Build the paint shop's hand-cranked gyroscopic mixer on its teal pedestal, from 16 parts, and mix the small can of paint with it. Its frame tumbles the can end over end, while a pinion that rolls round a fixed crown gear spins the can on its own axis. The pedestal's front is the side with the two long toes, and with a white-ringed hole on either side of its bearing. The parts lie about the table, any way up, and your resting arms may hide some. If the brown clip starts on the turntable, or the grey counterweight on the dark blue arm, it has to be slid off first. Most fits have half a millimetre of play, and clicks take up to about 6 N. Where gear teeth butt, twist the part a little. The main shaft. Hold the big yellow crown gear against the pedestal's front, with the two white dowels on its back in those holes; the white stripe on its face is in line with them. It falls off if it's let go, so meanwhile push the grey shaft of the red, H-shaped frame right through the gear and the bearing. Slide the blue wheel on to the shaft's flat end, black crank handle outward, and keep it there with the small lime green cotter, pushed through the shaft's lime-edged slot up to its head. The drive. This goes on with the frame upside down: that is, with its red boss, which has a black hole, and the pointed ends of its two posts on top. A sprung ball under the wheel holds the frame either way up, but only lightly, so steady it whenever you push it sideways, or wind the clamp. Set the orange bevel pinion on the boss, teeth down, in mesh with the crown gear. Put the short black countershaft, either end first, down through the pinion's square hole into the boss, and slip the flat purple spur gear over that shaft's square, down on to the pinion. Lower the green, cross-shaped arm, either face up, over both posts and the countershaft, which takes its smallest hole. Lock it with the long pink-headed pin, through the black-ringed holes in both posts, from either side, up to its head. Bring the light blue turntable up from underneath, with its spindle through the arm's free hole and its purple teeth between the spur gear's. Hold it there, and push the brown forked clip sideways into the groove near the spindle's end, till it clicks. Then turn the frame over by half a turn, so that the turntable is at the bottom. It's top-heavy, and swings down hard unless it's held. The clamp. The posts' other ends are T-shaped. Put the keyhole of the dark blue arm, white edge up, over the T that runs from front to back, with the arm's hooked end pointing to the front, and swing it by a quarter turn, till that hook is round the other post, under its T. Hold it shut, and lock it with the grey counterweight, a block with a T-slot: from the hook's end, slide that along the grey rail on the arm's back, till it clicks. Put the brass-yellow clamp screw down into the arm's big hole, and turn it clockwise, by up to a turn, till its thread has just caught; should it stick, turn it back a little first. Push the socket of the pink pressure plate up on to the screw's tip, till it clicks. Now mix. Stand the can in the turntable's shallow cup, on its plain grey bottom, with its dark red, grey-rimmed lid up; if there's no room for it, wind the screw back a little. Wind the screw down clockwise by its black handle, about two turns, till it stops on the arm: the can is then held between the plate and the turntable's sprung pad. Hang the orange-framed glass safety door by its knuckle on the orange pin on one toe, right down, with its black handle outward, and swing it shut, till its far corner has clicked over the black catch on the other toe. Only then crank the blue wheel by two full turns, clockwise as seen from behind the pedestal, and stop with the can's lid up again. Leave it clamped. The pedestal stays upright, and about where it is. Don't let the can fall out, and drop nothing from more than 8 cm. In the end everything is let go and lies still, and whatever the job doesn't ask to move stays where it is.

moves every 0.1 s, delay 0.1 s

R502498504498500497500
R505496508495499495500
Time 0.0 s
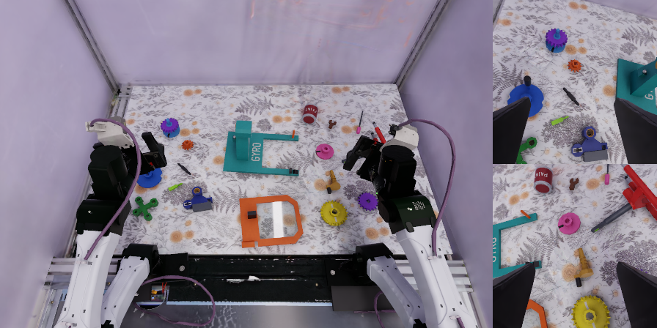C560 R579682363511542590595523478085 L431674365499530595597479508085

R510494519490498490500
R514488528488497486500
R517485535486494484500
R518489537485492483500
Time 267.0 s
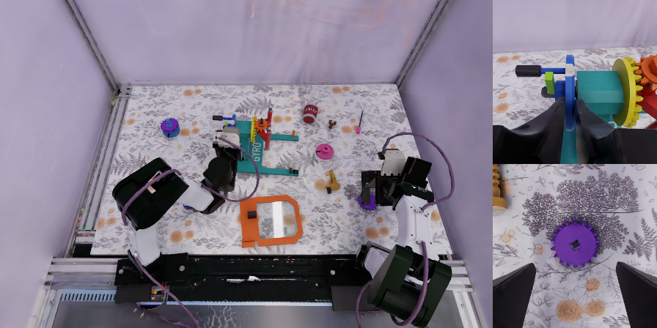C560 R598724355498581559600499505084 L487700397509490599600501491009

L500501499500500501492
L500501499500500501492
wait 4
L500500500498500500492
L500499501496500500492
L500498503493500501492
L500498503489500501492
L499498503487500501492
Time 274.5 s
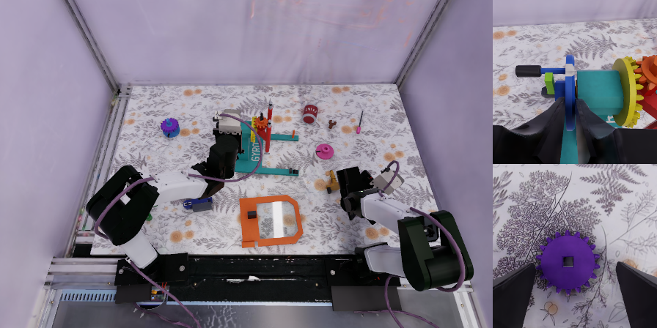C560 R600736354568561541552498415084 L488698399509514599600501491009

R498507509502498503500
R497504508502498503500
R497501508502499504500
R497500507502499504500
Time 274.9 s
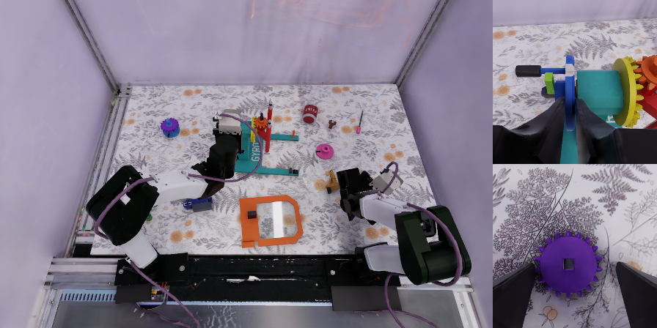C560 R600738354568560541553498415084 L488698399509514599600501491009

R497500507502499504500
R497500507502499503500
R498500506501499503500
R498500505
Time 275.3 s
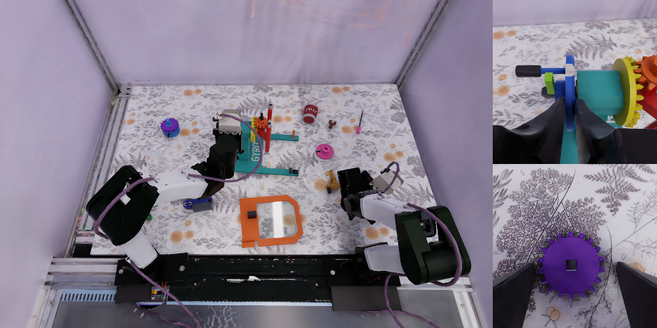C560 R600738355567561542553500415084 L488698399509514599600501491009

R499500503
R499499503
R499498502
R500498502
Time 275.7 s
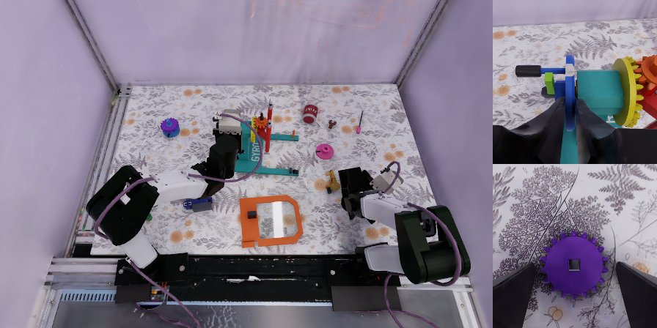C560 R600739355566562542553500415084 L488698399509514599600501491009

R500498502
R500498502
R500498502
R500498502
R500498502
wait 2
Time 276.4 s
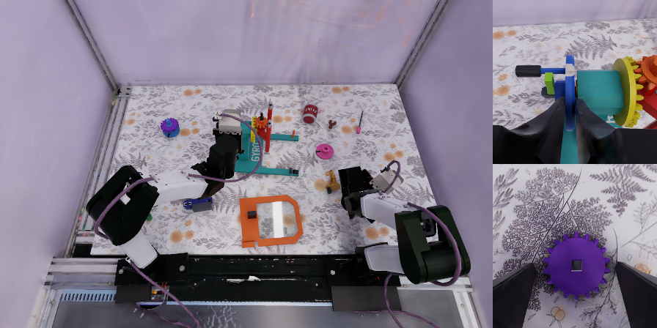C560 R599738356566562542554501416084 L488698399509514599600501491009

hold
hold
R500500499500500500460
R500500499500500500460
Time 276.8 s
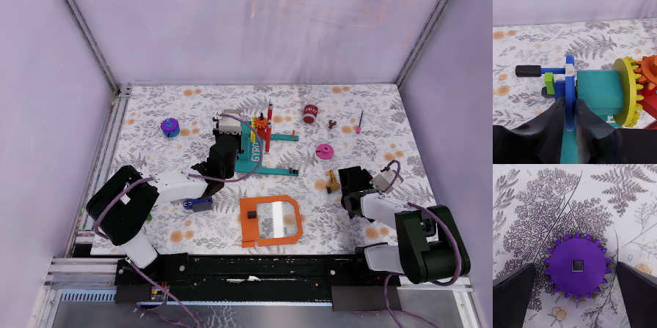C560 R599738356566562542554501416074 L488698399509514599600501491009

R500500499500500500460
R500500499500500500460
R500500499500500500460
R500500499500500500460
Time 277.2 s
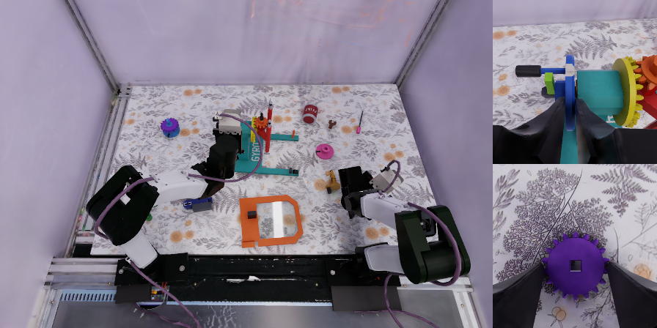C560 R599738356566562542554501416066 L488698399509514599600501491009

R500488499
R500476500
R500465500
R500461500
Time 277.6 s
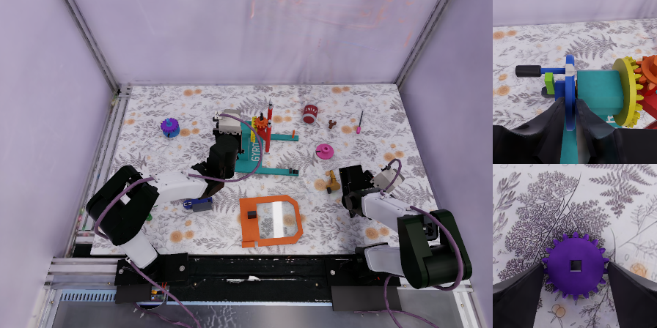C560 R599733357566561544554503416066 L488698399509514599600501491009

R500477495
R501492490496500499490
R501503490495500499490
R501503493496500499490
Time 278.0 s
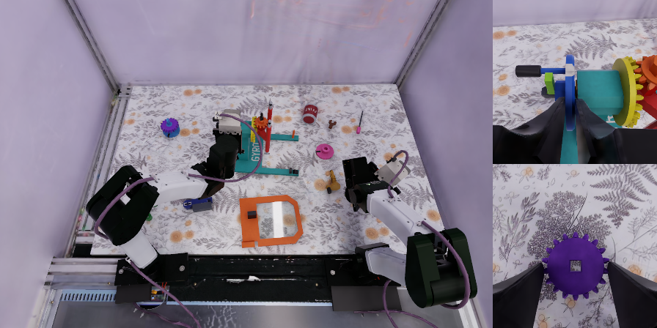C560 R599726357566561543553502416066 L488698399509514599600501491009

R501501496
R500501497
hold
hold
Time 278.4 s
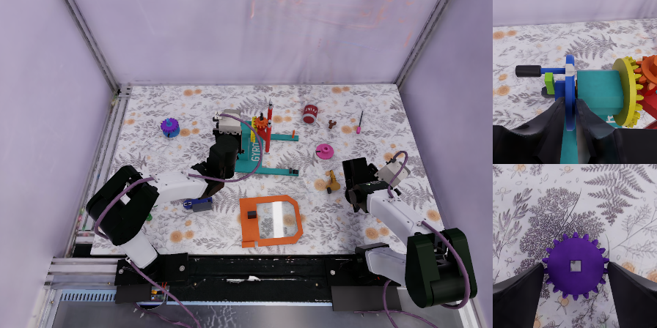C560 R600727356566562542553500415066 L488698399509514599600501491009

hold
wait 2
R494494508500496501490
R487489516499493501490
R474477529498486502490
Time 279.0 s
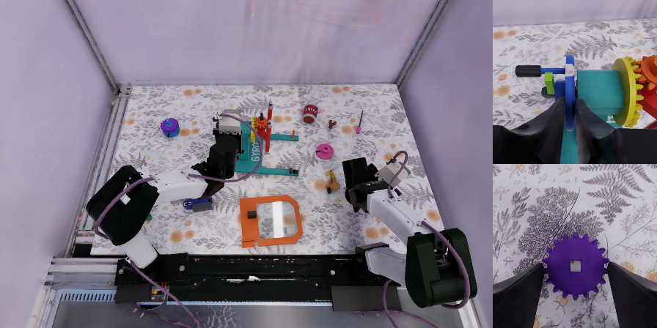C560 R599726357566562543554501416066 L488698399509514599600501491009

R462469539497480503490
R454464541496475503490
R452463539495474502490
R450465533493472501490
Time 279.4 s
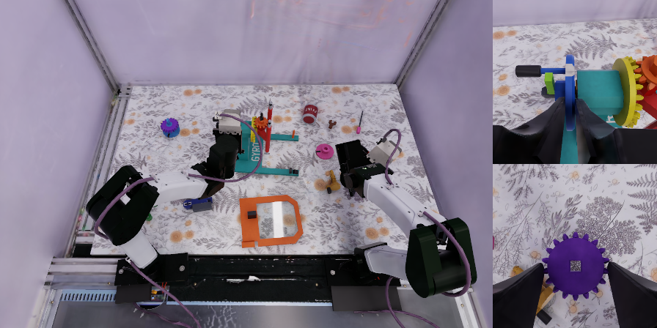C560 R588713371555563555568504427066 L488698399509514599600501491009

R448465530493472501490
R446465526493471500490
R445464523494470500490
R443463519494470499490
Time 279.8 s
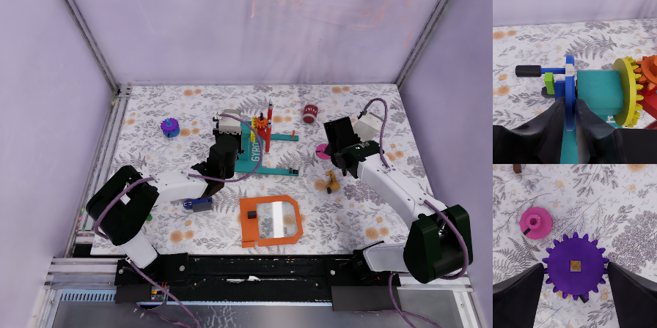C560 R572700381539565566584504446066 L488698399509514599600501491009

R443463517495470498490
R441462513496469498490
R441462510496469498490
R441462506497468497490
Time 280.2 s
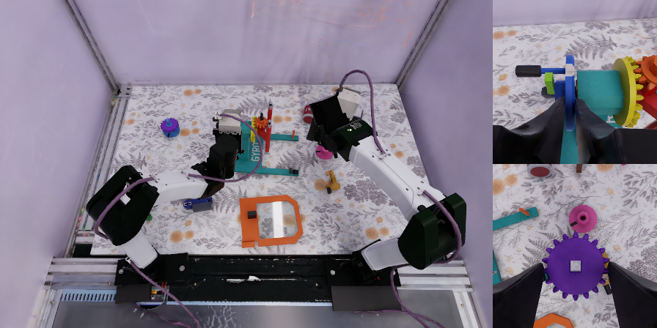C560 R555687388521565573595503470066 L488698399509514599600501491009

R441461504498468497490
R444470504499471497490
R448478506499474497490
R455487507499478497490
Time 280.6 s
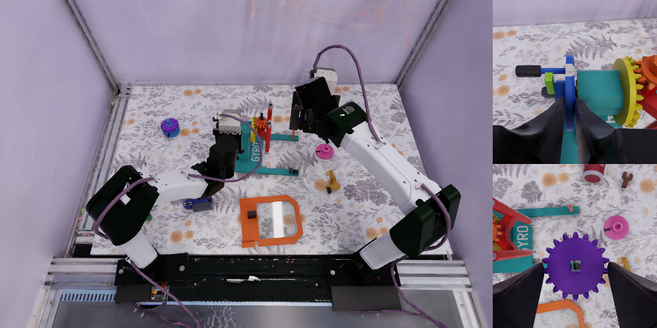C560 R539674390502564577600502495066 L488698399509514599600501491009

R456494513499480498490
R455497517500481498490
R452497521502481499490
R462498515502485500490
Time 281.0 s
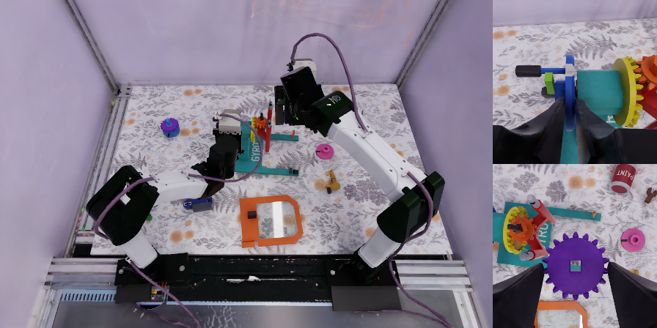C560 R528673395493565575600499510066 L488698399509514599600501491009

R461498514503485501490
R462495515504486502490
R459491518506486503490
R460493517506487503490
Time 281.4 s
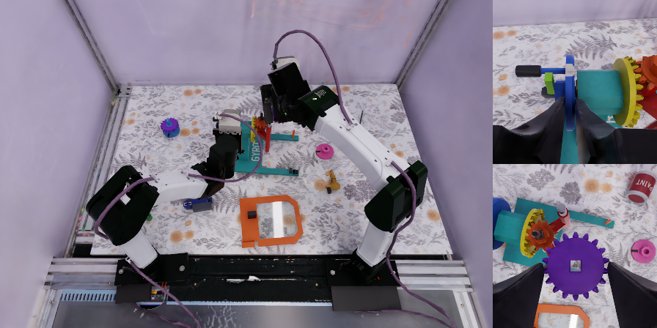C560 R520675399488566574598497519066 L488698399509514599600501491009

R466494514505488503490
R472495511505490504490
R476496510505491504490
R478497509505492504490
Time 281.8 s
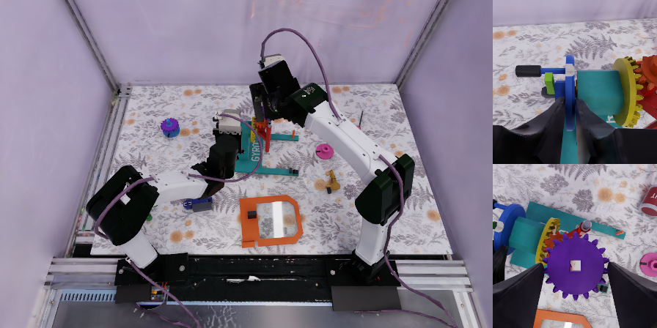C560 R515676401483566573597497525066 L488698399509514599600501491009

R478500508505493504490
R478503508504493503490
R480504506503493503490
R483507505503494502490
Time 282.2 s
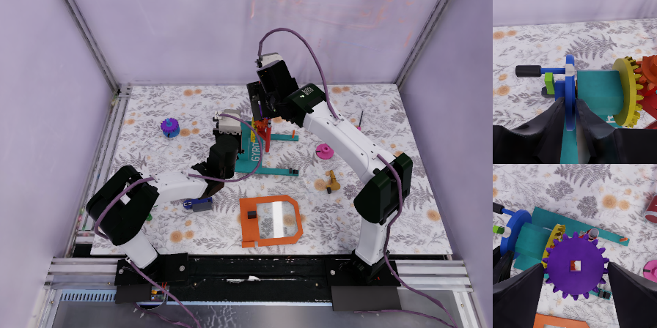C560 R513676403481564574596497527066 L488698399509514599600501491009

R485508504502494502490
R487507504502495502490
R487505503502495502490
R487503503502495502490
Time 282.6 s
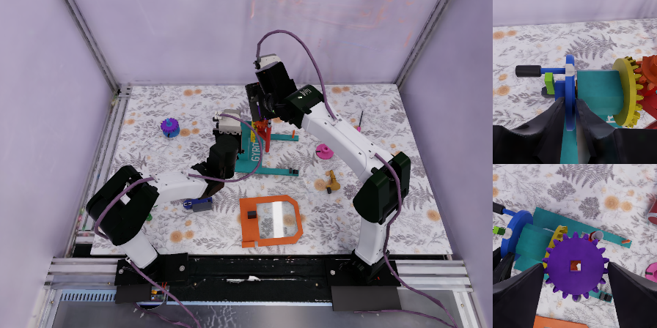C560 R512677403481564575596497527066 L488698399509514599600501491009

R488504502502495502490
R488504502502495502490
R488504502502495502490
R489502502502495502490
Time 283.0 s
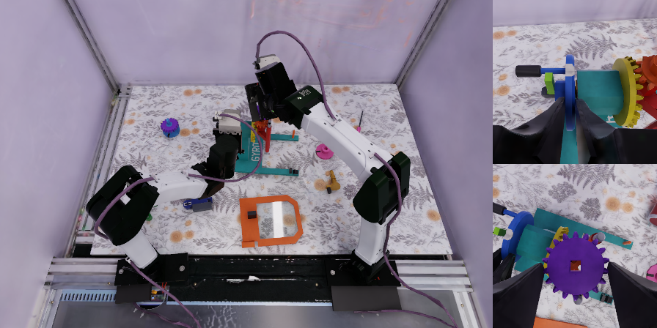C560 R511678403480564574596497528066 L488698399509514599600501491009

R491498502502497502490
R495498502
R498499501
hold
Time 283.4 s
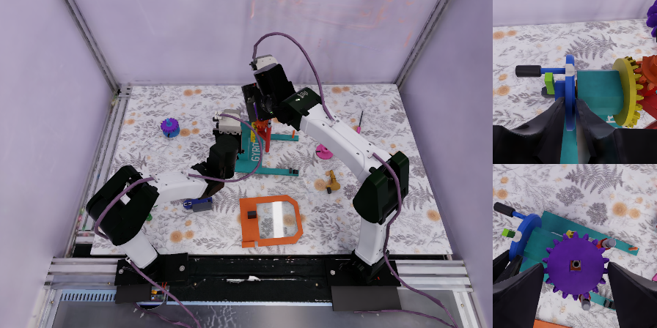C560 R509678404476562575595499532066 L488698399509514599600501491009

R501502500
R501502499
R501502499
R501502499
R501502500
R501502499
R501502499
hold
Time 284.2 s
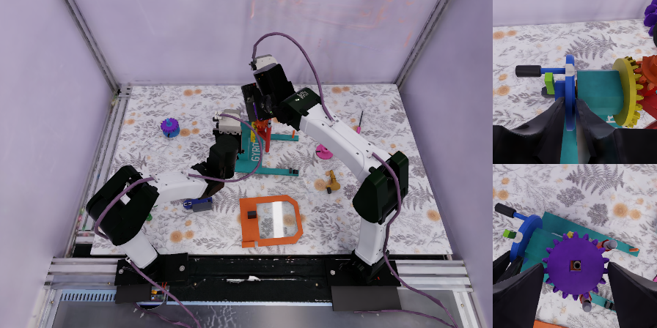C560 R509678404476562575595499532066 L488698399509514599600501491009

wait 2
R502500500
R502500500501500500490
R503500500
R503499500
R502492502503501502490
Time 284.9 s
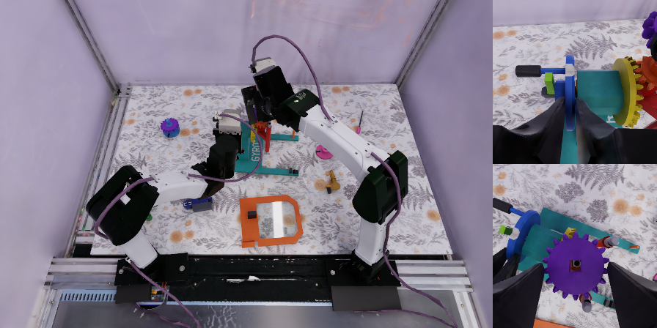C560 R509681403477564573595498532066 L488698399509514599600501491009

R501488503504501503490
R501488503504501503490
R502487503504501503490
R501485502504501503490
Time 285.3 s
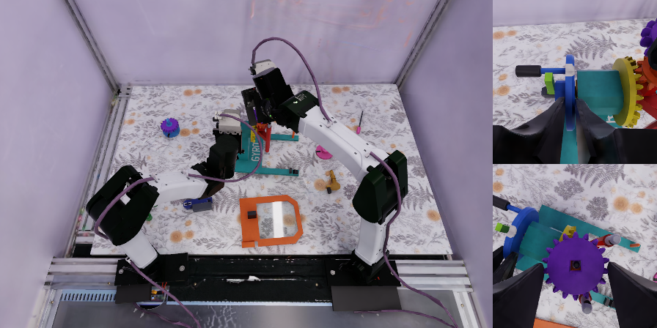C560 R509682403477564573595498532066 L488698399509514599600501491009

R502486502503501503490
R502487501503501502490
R503488501503501502490
R502489501
